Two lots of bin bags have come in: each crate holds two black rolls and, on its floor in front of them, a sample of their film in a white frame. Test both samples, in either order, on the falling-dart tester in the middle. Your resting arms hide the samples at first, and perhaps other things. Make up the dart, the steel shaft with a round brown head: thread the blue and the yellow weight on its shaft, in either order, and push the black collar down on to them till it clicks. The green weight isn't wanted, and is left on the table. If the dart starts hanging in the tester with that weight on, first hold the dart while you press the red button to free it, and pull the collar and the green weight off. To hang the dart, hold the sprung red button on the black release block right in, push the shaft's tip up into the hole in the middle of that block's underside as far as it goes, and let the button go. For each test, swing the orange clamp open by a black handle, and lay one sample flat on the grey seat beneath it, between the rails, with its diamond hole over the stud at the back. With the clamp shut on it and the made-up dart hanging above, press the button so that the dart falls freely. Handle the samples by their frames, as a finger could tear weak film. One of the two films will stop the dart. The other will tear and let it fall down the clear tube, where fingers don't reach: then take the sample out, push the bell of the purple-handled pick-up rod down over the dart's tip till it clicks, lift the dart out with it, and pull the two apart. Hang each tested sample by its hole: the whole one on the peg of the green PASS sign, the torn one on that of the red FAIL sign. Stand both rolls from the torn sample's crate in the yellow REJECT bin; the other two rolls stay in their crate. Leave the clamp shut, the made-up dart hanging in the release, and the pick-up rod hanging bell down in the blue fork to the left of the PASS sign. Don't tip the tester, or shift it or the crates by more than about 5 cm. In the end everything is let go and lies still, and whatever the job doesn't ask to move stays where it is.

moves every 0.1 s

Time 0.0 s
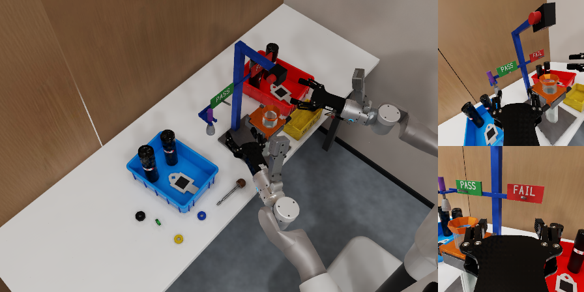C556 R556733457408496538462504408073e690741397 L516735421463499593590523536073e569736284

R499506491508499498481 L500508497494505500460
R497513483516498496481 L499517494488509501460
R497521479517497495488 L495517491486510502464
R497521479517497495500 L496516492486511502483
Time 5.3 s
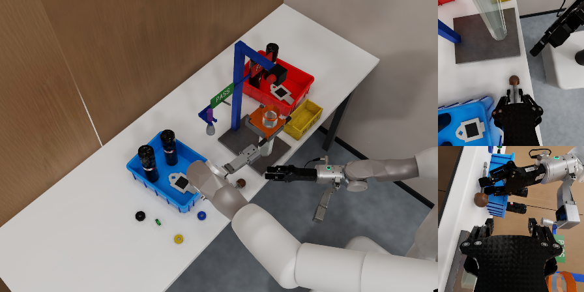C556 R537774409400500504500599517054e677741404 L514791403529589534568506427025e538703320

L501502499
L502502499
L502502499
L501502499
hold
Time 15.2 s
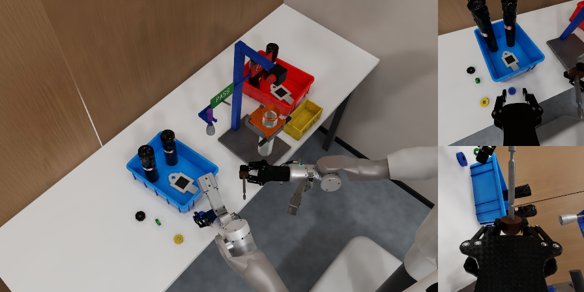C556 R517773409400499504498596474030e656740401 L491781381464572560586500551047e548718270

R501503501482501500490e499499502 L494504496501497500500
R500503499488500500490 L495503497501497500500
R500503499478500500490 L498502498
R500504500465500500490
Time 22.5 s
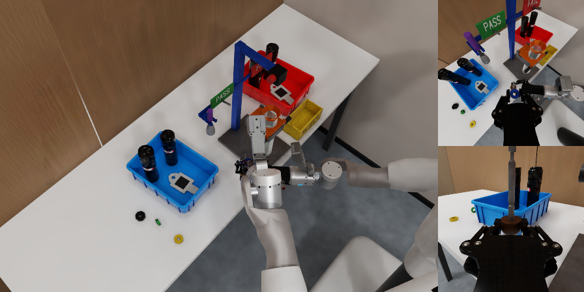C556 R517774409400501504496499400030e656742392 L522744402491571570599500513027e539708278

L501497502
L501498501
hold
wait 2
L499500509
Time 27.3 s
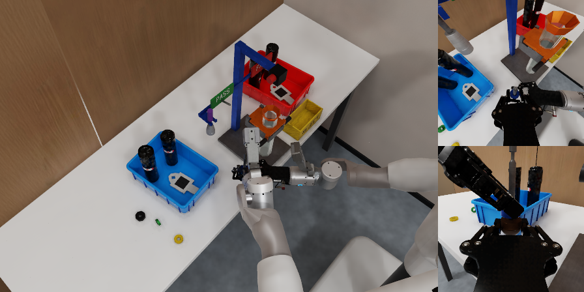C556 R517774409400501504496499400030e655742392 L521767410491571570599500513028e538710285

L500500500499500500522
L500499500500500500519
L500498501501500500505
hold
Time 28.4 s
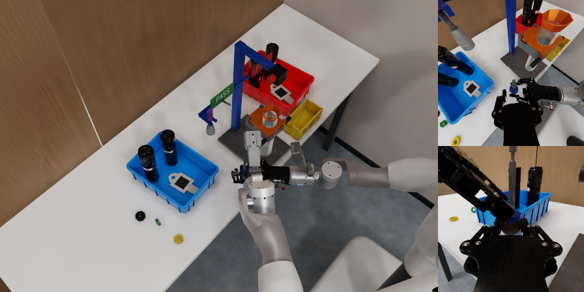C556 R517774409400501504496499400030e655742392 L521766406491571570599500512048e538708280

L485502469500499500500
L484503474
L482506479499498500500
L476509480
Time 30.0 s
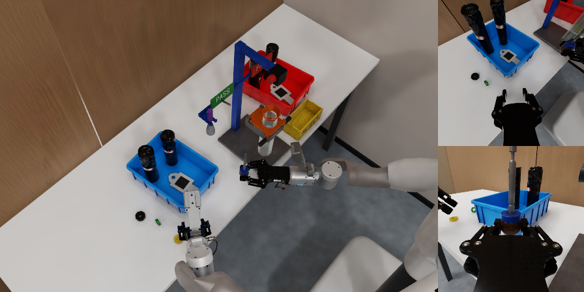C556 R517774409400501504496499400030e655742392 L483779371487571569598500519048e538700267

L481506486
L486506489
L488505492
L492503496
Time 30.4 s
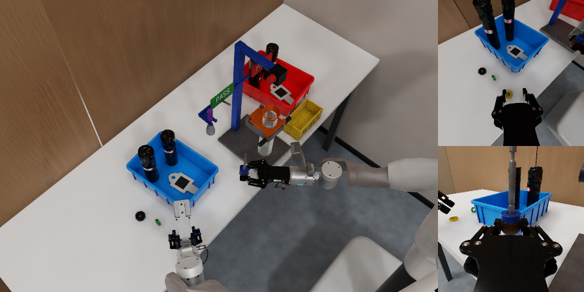C556 R517774409400501504496499400030e655742392 L476781365485571569598500521048e538700268

L494502497
L494502497
L493502496499499500500
L494502497
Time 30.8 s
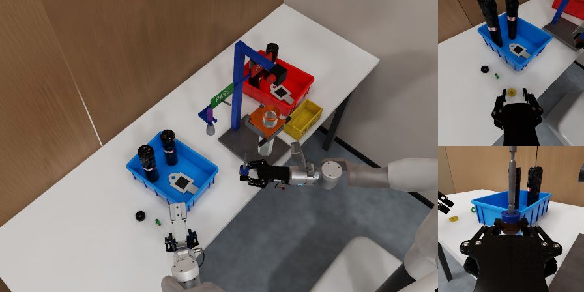C556 R517774409400501504496499400030e655742392 L474782364485571569598500522048e538701269

L495502497
L494502497
L496502498e502505502
L498500500e502505501
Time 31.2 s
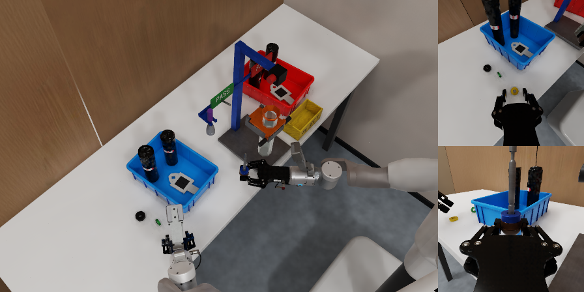C556 R517774409400501504496499400030e655742392 L472783362484571568598501521048e538701269

hold
hold
hold
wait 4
L500507503
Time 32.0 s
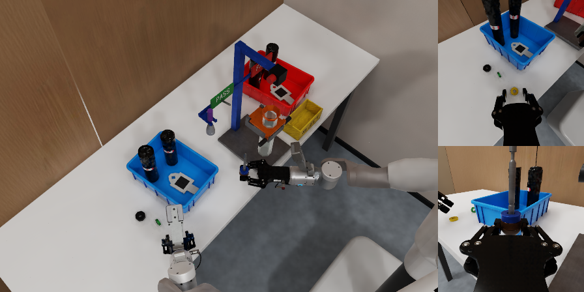C556 R517774409400501504496499400030e655742392 L472783363484571569598500522048e538702270

L500512505
L501513506
L500509504
L500506503
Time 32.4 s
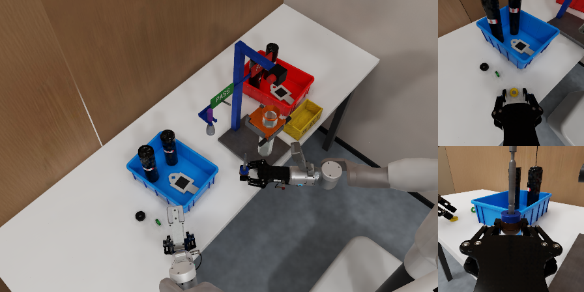C556 R517774409400501504496499400030e655742392 L472788364485571568598500522048e538705273

L499505502
L500506501
L500507501
L500507501
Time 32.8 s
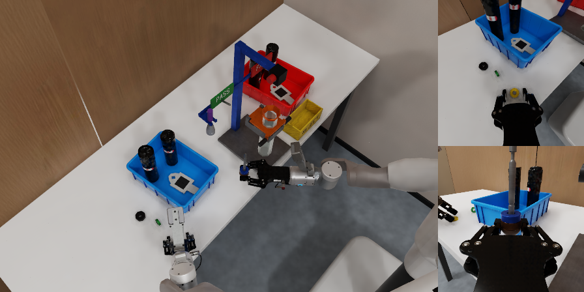C556 R517774409400501504496499400030e655742392 L472791364484571569598500522048e538706274

L500505501
hold
hold
hold
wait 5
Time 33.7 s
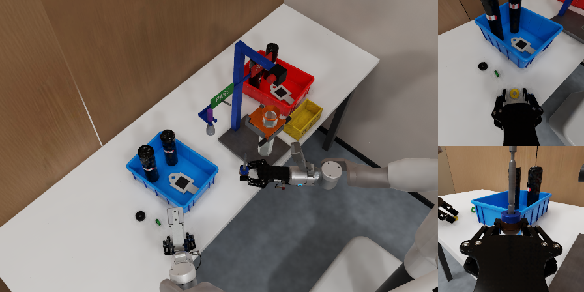C556 R517774409400501504496499400030e655742392 L472791365485571569598500522048e538707275

L501501499500500500460
L501501499500500500460
L500501499500500500465
L500500499500500500475
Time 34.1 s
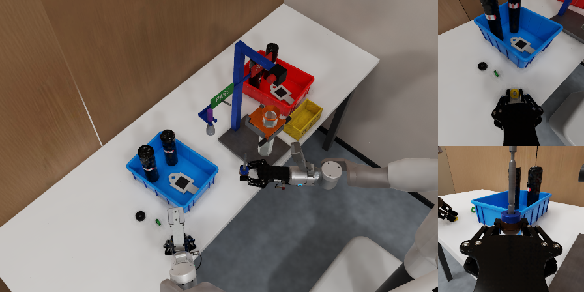C556 R517774409400501504496499400030e655742392 L472791365485571569598500521026e538706275

L500500499500500500475
L500500499500500500475
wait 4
L500489500
L501478500
L511465513
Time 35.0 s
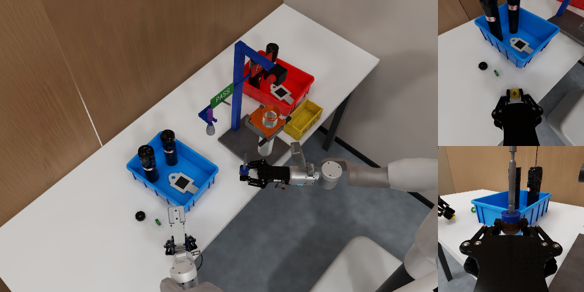C556 R517774409400501504496499400030e655742392 L474787364485572568598500522026e538704272

L523459524502501500490
L535459532502503500490
L537461532502503501490
L539462533502503500490
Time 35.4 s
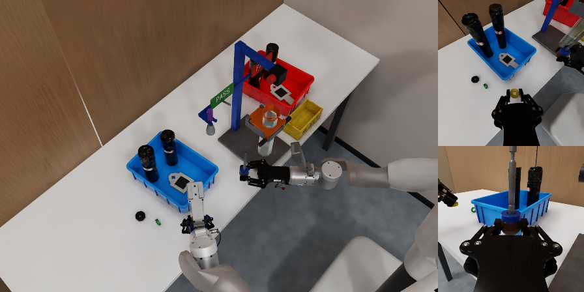C556 R517774409400501504496499400030e655742392 L485775373486572568598500520026e538700266

L538463533502503500490
L537462534502503501490
L537460534502503501490
L538459535503503500490
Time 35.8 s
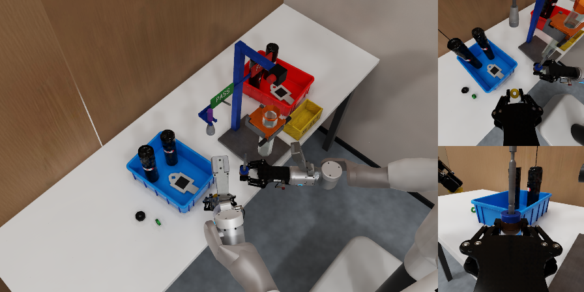C556 R517774409400501504496499400030e655742392 L502761386488573568599500517026e538700267

L539458536503503500490
L538459536503503501490
L538459536503503501490e498514523
L531466529502503500490e498511521
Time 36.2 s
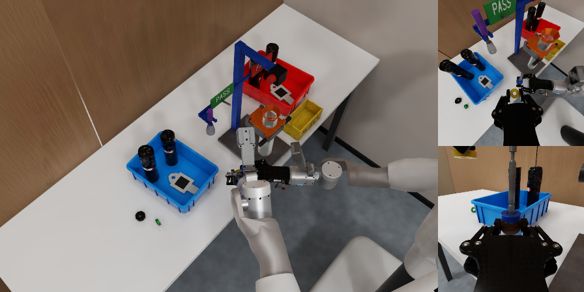C556 R517774409400501504496499400030e655742392 L517748398490572568599500514026e537703273

L524472524503502500490
L511482514
L505489508
L500493503
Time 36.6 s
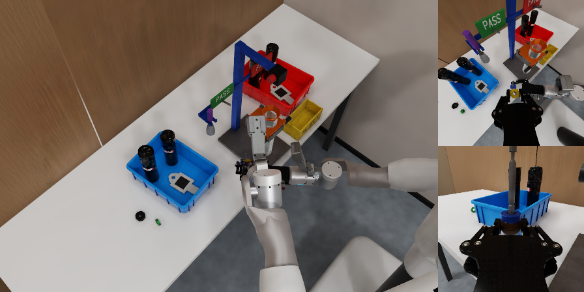C556 R517774409400501504496499400030e655742392 L522744402491572569599500513026e537705277

L499493503
L499493503
L499494503
L500496502
L500497502
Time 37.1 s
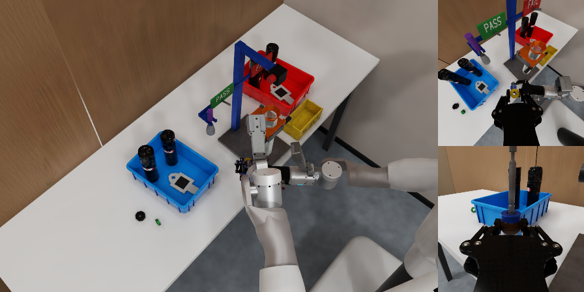C556 R517774409400501504496499400030e655742392 L522743402490571570599500513026e537705277

L500498501
hold
hold
hold
L499500509
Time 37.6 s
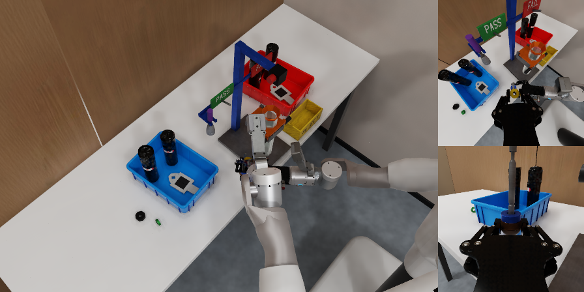C556 R517774409400501504496499400030e655742392 L521743403491571570599500513026e537705278

L498501517
L498502519
L498502516
L498501513e494492512
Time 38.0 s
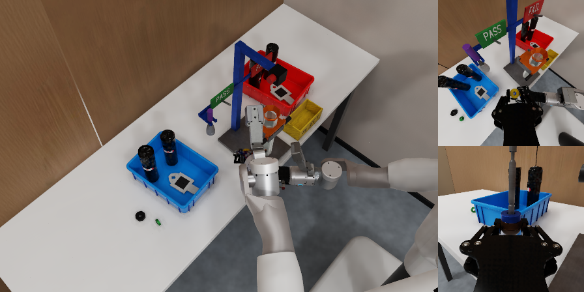C556 R517774409400501504496499400030e655742392 L521743409491570570599500513026e536706284

L499501507e494491506
L497501501
L498506498
L499509498
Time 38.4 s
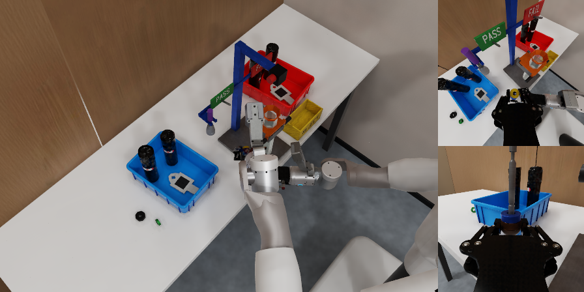C556 R517774409400501504496499400030e655742392 L521743412491570571599500513026e535704285

L499511498
L499512498
L500512498
L500512498e498495498
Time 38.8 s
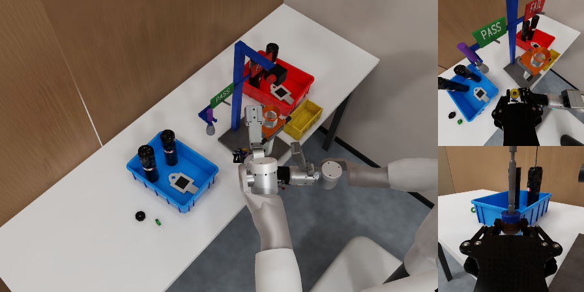C556 R517774409400501504496499400030e655742392 L521746411491570571599500513026e535704285

L501509498e497494498
L499505497
L499502499
L499502499
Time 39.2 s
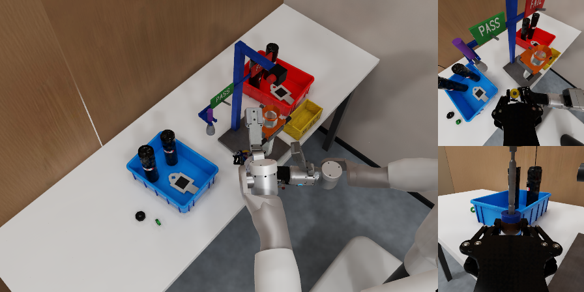C556 R517774409400501504496499400030e655742392 L521747411491570570599500513026e534703285

L500502499
L499502499
hold
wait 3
L500507500
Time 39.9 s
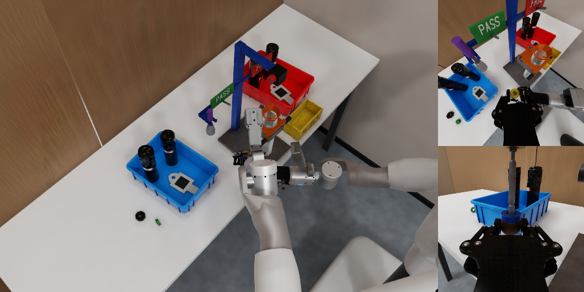C556 R517774409400501504496499400030e655742392 L520748411491570570599500513026e534703285

L500514499
L501522498
L502525498
L503517498
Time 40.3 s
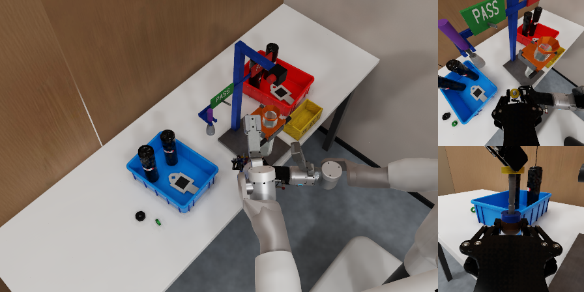C556 R517774409400501504496499400030e655742392 L520755411490570570599501513026e535705284

L503515498
L502515499
L503517499
L502513499
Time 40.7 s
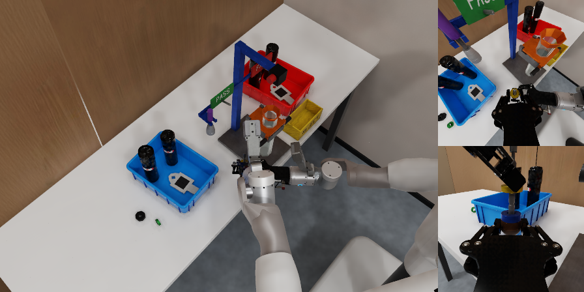C556 R517774409400501504496499400030e655742392 L520759410490570570599501513026e536706284

L502511499
L502510499
L502510499
L502510500
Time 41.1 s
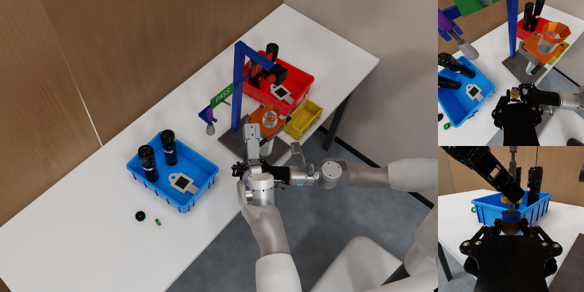C556 R517774409400501504496499400030e655742392 L520763410490570570599500513026e536707284

L502510500
L502507499
L502504499
L502502499
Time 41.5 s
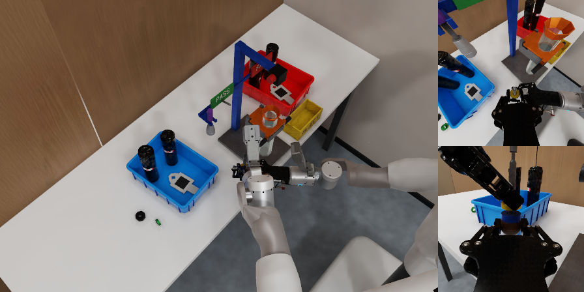C556 R517774409400501504496499400030e655742392 L520764410490571570599500513026e536707284

L501502500
L501502500
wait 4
L501500500500500500523
L500500500500500500523
L500500500500500500519
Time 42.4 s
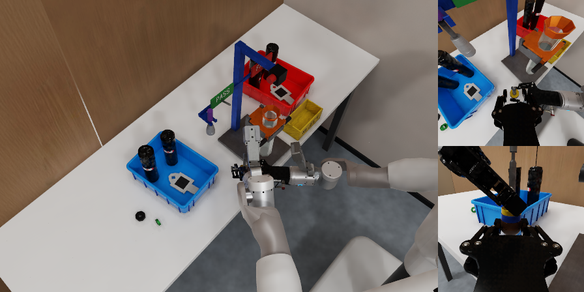C556 R517774409400501504496499400030e655742392 L521765410490571570599500513044e536707284

hold
hold
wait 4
L501497489
L503494479
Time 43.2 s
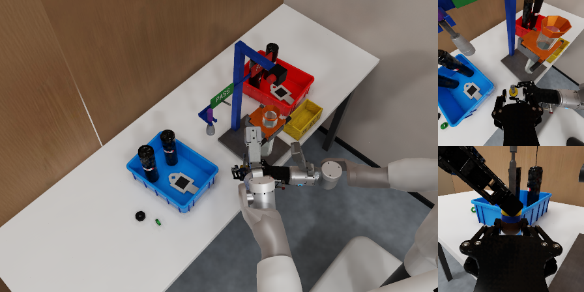C556 R517774409400501504496499400030e655742392 L521764408491571570599500513047e537707282

L488495475500496500500
L475497476501493500500
L475499482501493500500
L473501487500493500500
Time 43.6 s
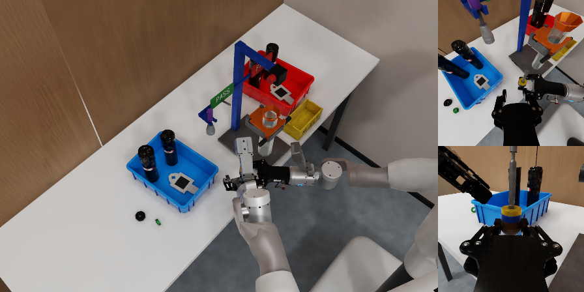C556 R517774409400501504496499400030e655742392 L515763400486570570598500520047e537704275

L467502490500491500500
L461502489501490501500
L476502493501494501500
L476503492500493500500
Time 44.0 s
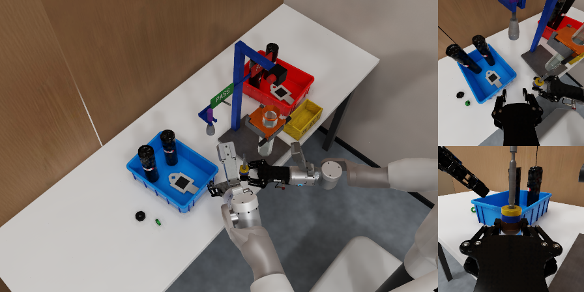C556 R517774409400501504496499400030e655742392 L503764397478569569595501530047e537704274

L469502492501491500500
L463502491501490500500
L477502494501494500500
L476501494501494500500
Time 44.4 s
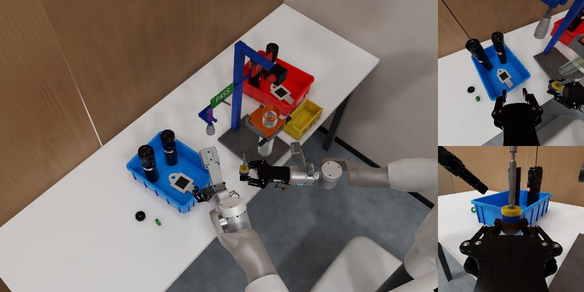C556 R517774409400501504496499400030e655742392 L490765393470569566591501541047e537705275

L469501492501492500500
L463501491501490501500
L476499496501493501500
L476499496501494500500
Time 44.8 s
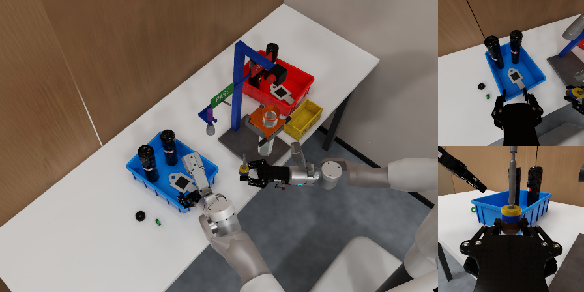C556 R517774409400501504496499400030e655742392 L479767390462568563586501551047e537706277

L469499494502492500500
L461499491502490501500e501506509
L476499495501494500500
L478501494501494500500
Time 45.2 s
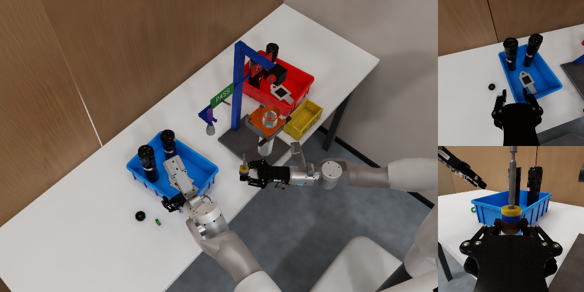C556 R517774409400501504496499400030e655742392 L468767387456567559581501559047e537707280

L470502492501492500500
L462501491501490501500
L475498496501493501500
L476499496501493501500
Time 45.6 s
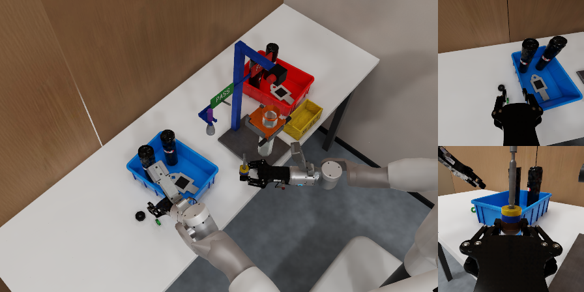C556 R517774409400501504496499400030e655742392 L456768384449566554573501568047e537708284

L468501493501491501500
L463501491501490501500
L473510495502490500500
L484516498502491500500
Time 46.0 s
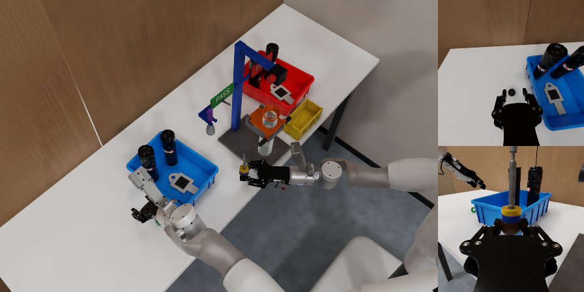C556 R517774409400501504496499400030e655742392 L445772381441565548564500577047e537709291

L492519499501493500500
L493515498501494500500
L496510498500496500500
L498508499500497500500
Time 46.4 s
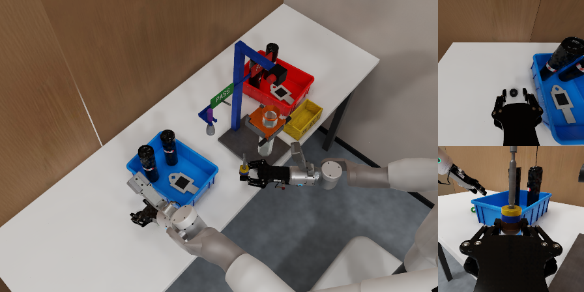C556 R517774409400501504496499400030e655742392 L443778381438565544558500581047e538711296

L498508500
L499508499500498500500
L499507499500497500500
L500508500
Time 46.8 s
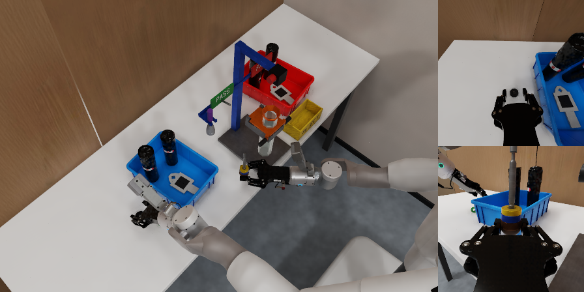C556 R517774409400501504496499400030e655742392 L442780381437565542556500583047e539712298

L500509500501498500500
L500508499
L501505499
L500501499
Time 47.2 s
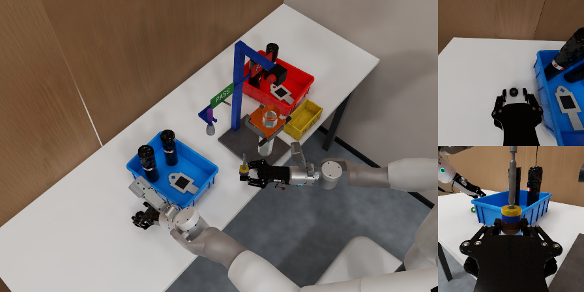C556 R517774409400501504496499400030e655742392 L443783381436564542554499584047e539713299

L499500499
hold
L497506500
L495511502
L496511503
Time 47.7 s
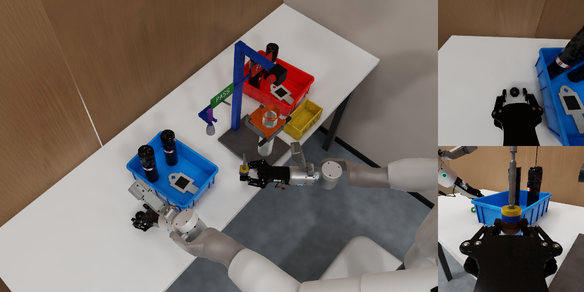C556 R517774409400501504496499400030e655742392 L442786381436565542554499584047e540713302

L496506503
L497505501
L498505501
L499506501
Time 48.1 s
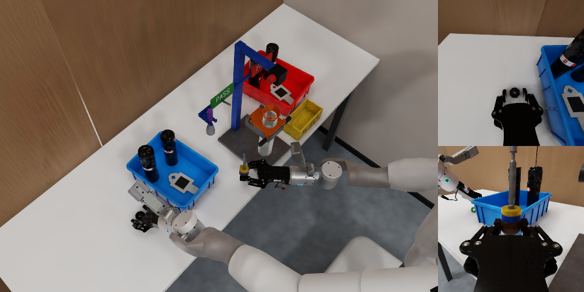C556 R517774409400501504496499400030e655742392 L441789381436565542554499584047e541713306

L499506501
L499505500
L499503500
hold
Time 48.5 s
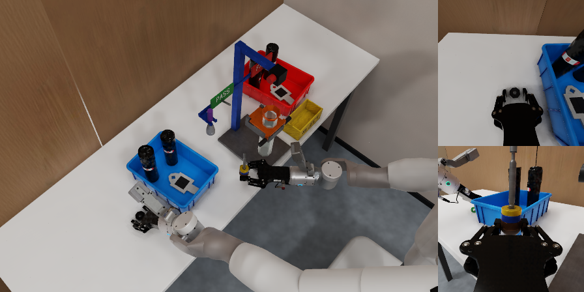C556 R517774409400501504496499400030e655742392 L441791381436564542554499584047e541713309

hold
hold
hold
L500501500499500500460
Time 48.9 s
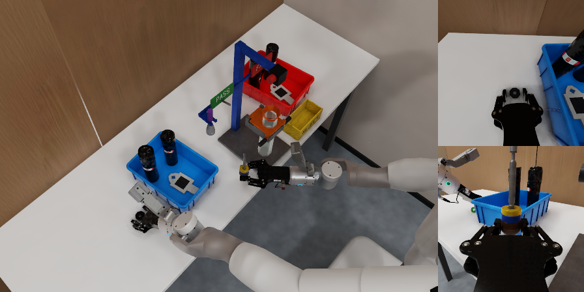C556 R517774409400501504496499400030e655742392 L441791382436564542554499584041e541713309

L500501500499500500460
L500501499499500500465
L500500498500500500472
L500500498500500500472
